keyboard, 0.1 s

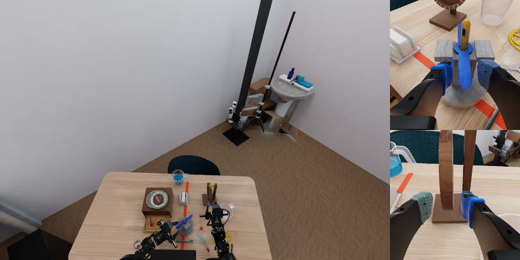R 111 1068 418, -8 26 96, 100 2 7, 34. L -90 1095 304, 75 29 59, 62 0 -79, 29. Camera 1204, 0 71 71, 100 -1 0

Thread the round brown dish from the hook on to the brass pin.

R> a1 w2 x1 L> a1 r2 s2
